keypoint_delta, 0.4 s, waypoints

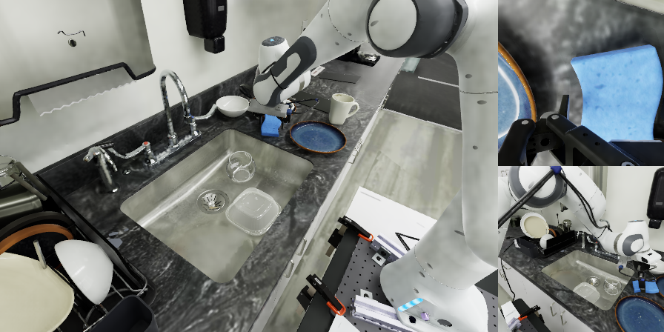R 118 520 847, 11 97 23, -94 2 35, 87. Camera 543, 3 66 75, 100 -5 0

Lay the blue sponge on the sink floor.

R501501502501502502491497503
